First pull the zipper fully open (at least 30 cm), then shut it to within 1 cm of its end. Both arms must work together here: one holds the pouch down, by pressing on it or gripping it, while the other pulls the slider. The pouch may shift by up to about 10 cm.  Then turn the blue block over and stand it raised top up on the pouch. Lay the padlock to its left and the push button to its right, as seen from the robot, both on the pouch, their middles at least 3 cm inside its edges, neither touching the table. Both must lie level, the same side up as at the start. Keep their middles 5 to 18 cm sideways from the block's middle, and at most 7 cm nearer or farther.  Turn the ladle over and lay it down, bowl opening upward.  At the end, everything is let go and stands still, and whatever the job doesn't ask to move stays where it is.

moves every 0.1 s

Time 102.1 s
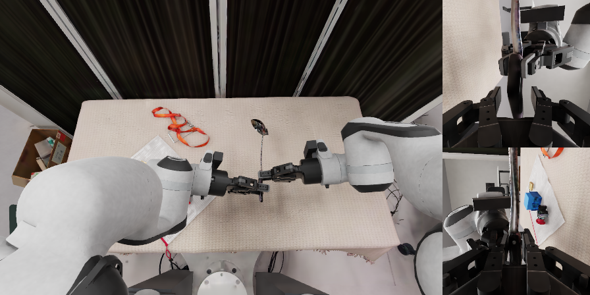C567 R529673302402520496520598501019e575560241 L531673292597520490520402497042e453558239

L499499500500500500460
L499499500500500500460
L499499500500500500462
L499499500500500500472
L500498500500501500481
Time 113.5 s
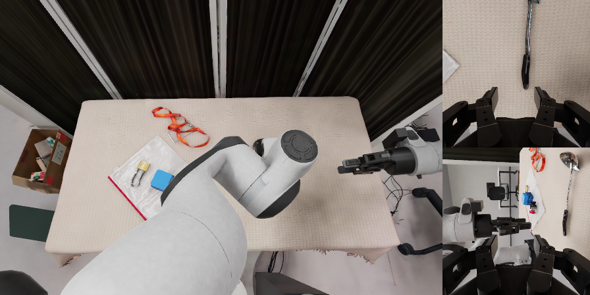C567 R585661305402521495521598502050e593566244 L532679295499600500600501505050e463554223

L477461489
L484477490
L488489492
L491496494
L492499495
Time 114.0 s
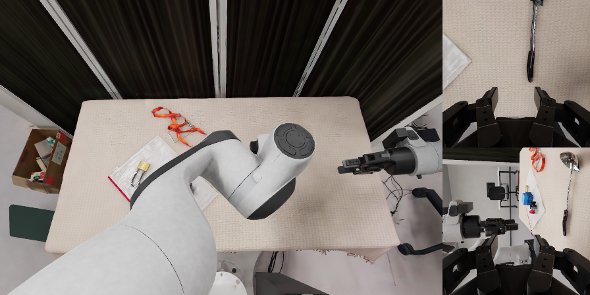C567 R585661305402521495521598502050e593566244 L529672293500600500600500505050e455552219

L494499497
L496497498
L499497499
L500497499
L501499499
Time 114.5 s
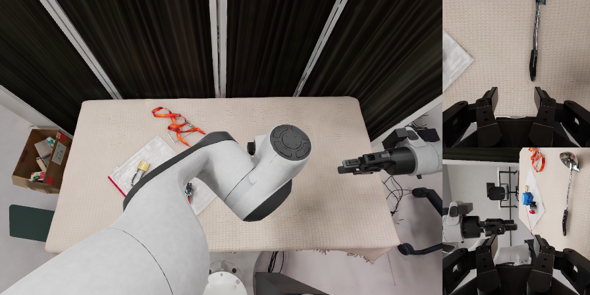C567 R585661305402521495521598501050e593566244 L527671292500600500600500505050e454551218

L501500500
hold
hold
hold
hold
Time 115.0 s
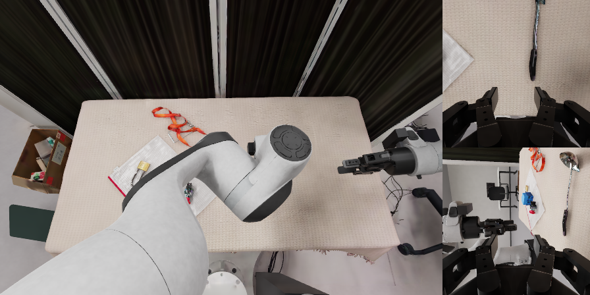C567 R585661305402521496521598501050e593566244 L527671292500600500600500504050e453551218

hold
hold
hold
hold
hold
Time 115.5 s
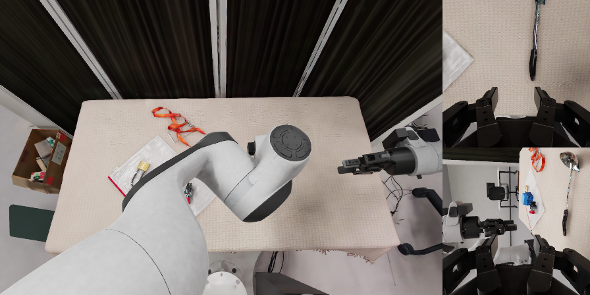C567 R585661305402521496521598501050e593566244 L527671292500600500600500505050e453551218

hold
hold
hold
hold
hold
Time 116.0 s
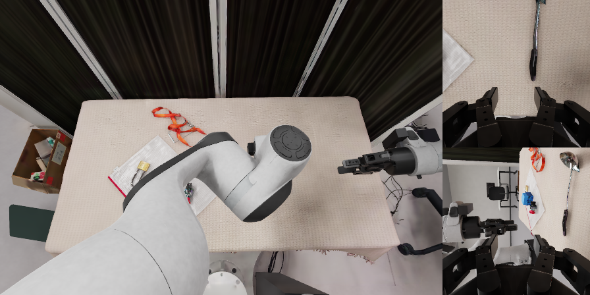C567 R585661305402521496521598501050e593566244 L527672292500600500600500504050e454551218

hold
hold
L502499501
L502499501
L502499501
done
